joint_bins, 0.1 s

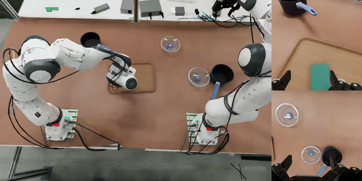R joints -2 6 2 -86 -1 88 -5, 574 -536 449, -6 -3 -100, 8 -100 2, 89. L joints -39 23 -27 -125 63 124 -136, 332 93 97, 58 26 -77, 39 -92 -2, 89. Camera -224 -22 1153, 38 0 -93, 2 -100 1

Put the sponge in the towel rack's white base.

128 128 128 128 128 128 128 255 124 132 128 131 129 125 124 255
